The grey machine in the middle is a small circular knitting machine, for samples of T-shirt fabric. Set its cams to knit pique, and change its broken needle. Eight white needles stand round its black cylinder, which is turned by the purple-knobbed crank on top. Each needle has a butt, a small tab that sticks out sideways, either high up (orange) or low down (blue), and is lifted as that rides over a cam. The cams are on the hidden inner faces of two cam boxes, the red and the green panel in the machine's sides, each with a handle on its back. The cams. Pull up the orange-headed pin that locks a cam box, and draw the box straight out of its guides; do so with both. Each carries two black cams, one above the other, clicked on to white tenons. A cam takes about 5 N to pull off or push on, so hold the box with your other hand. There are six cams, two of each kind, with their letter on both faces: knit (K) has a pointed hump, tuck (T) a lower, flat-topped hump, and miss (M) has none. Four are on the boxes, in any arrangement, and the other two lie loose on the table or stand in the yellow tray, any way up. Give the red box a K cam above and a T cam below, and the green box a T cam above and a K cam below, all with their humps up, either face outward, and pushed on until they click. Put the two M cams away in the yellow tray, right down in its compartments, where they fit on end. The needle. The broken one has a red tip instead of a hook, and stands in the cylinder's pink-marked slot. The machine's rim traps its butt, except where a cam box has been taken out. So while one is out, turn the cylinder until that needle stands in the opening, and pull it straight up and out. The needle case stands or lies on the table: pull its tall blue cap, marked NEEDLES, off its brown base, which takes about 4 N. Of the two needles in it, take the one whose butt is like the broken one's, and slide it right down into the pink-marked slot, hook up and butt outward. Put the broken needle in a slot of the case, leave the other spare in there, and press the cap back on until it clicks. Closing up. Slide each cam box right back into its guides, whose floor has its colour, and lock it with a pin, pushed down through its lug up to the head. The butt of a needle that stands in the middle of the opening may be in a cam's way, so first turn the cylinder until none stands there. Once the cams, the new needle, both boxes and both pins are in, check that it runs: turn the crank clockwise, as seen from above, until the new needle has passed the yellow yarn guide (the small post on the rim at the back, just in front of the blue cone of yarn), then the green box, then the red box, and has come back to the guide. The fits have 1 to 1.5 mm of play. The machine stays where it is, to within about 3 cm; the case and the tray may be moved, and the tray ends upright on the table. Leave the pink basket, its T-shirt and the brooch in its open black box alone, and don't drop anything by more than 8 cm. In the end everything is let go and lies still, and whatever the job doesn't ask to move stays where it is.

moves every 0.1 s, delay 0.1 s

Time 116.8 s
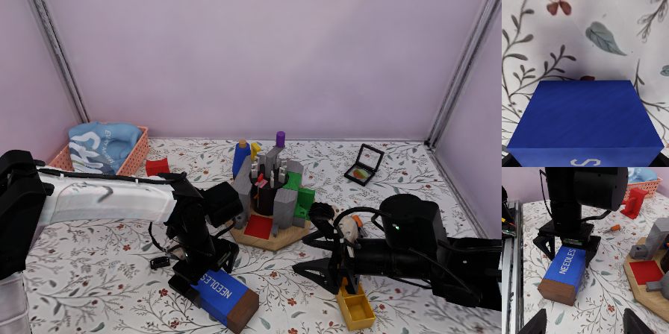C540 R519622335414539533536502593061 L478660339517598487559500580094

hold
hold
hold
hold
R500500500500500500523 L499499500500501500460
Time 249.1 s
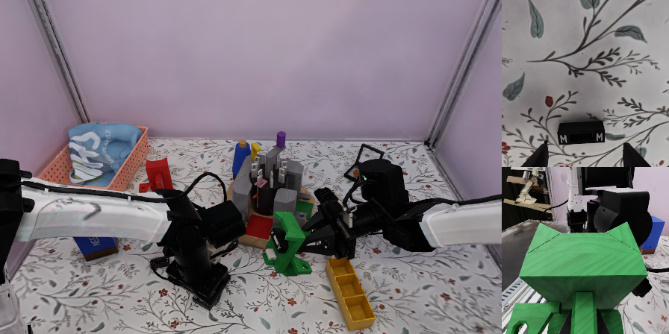C540 R516622339405512471471501596014 L475654336515599508582492444062

L531425493525528462500
L538429494528529462500
L545428496530530461500
L552428499532529460500
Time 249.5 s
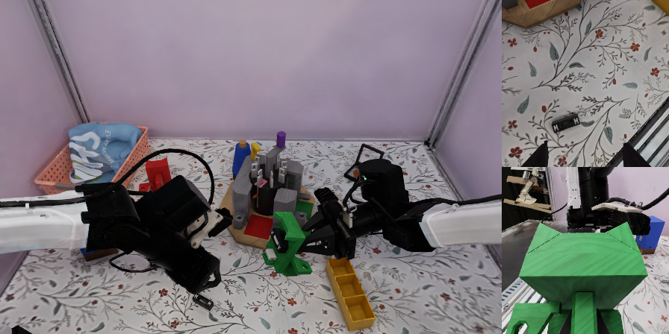C540 R516622339405512471471501596014 L479635334549585521563482425062

L555426502534528460500
L552426501535525462500
L549424499536523463500
L545437497530518469500
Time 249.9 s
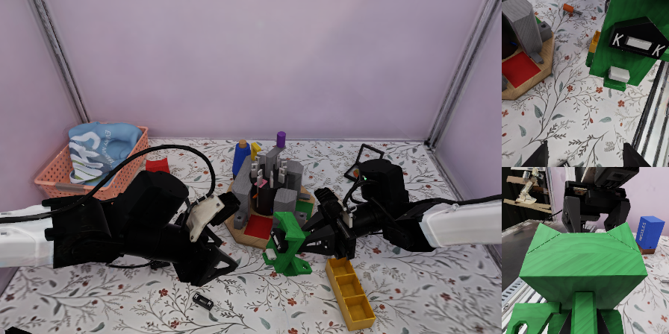C540 R516622339405512471471501596014 L490622336575561527542488410062

L541449497524514474500
L539469498517511483500
L538487499511509490500
L529492498507507493500
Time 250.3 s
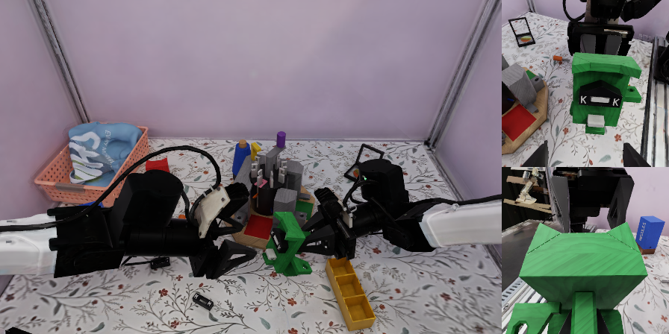C540 R516622339405512471471501596014 L498618336584547528534496406062

L522485496507506492500
L516471496508505490500
L515468496508505489500
L514470496507505490500
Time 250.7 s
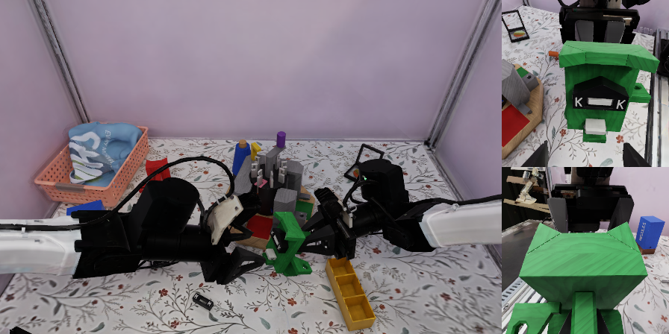C540 R516622339405512471471501596014 L500621336583548527533496406062

L513471496507505490500
L512472496507504491500
L510476498505503492500
L507480499504502494500
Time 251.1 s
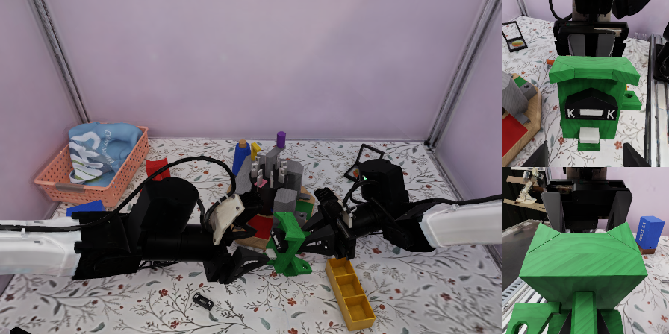C540 R516622339405512471471501596014 L503618335586543526529498404062

L504485501502501496500
L501492501
L499498501
L498501500
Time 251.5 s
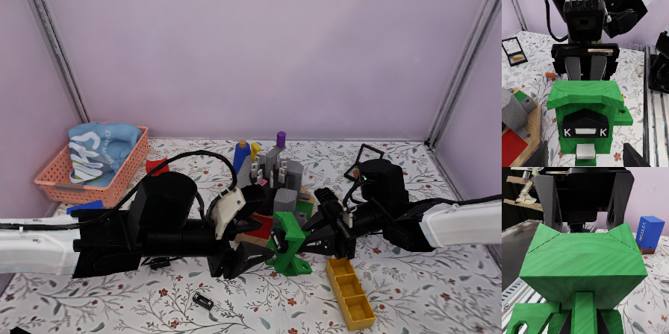C540 R516622339405512471471501596014 L504614335589539525528499404062

L498502500
L498502500
L498503500
L499503500
